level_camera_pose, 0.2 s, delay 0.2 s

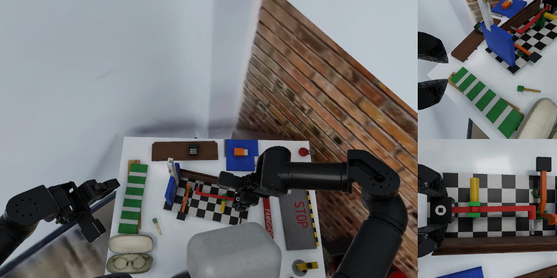R 133 1167 271, -19 98 3, 21 1 98, 40. L -298 1022 279, 31 86 40, -76 48 -44, 25. Camera 1248, 2 91 41, 100 -2 0
R533792318481598503521501598040 L425756320531586540424548456025

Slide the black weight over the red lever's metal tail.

R534795317458590509522501598000 L425756320531586540424548456026
